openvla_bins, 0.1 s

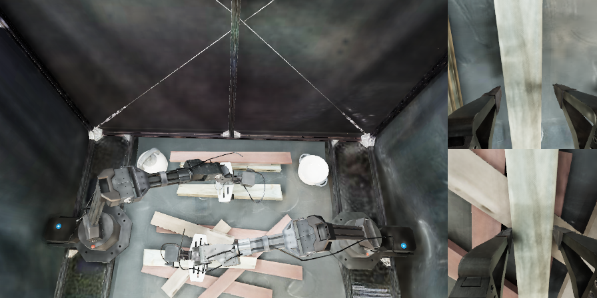R -99 396 1144, -22 39 89, 5 -91 41, 46. L 23 159 1245, 24 41 88, -3 91 -42, 62. Camera 1251, 0 -41 -91

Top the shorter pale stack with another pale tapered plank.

135 120 126 128 128 129 142 117 125 122 129 129 130 254
